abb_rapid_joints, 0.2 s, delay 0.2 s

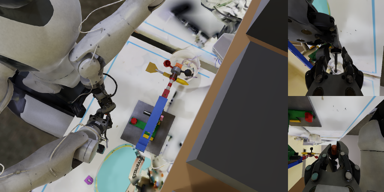R joints 31 -34 -60 -121 146 24 -5, 264 -111 156, -7 64 -76, -99 -11 0, 15. L joints -14 -87 23 -119 32 10 -63, 258 -85 187, 34 -27 -90, -82 39 -43, 35. Camera 508 -254 1199, -13 26 -96, 90 44 0
T_ROB_R: MoveAbsJ [30.9,-34.3,-59.5,-120.8,146.1,24.0,-5.4], vmax, fine, tool0;
T_ROB_R: g_MoveTo 15.3;
T_ROB_L: MoveAbsJ [-13.9,-86.8,23.4,-118.8,31.7,10.1,-62.8], vmax, fine, tool0;
T_ROB_L: g_MoveTo 34.9;

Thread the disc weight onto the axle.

T_ROB_R: g_MoveTo 0.0;
T_ROB_L: MoveAbsJ [-13.9,-86.8,23.4,-118.9,31.7,10.0,-63.1], vmax, fine, tool0;
T_ROB_L: g_MoveTo 49.9;
